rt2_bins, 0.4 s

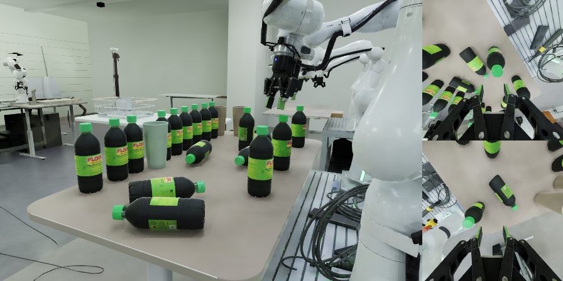R 358 -417 221, 1 0 -100, 89 -45 1, 55. L 319 3 220, 11 18 -98, -79 61 2, 56. Camera 98 962 315, 42 -88 -22, -90 -43 1

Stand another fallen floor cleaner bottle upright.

0 145 118 112 131 129 152 93 165 140 119 135 121 158 91
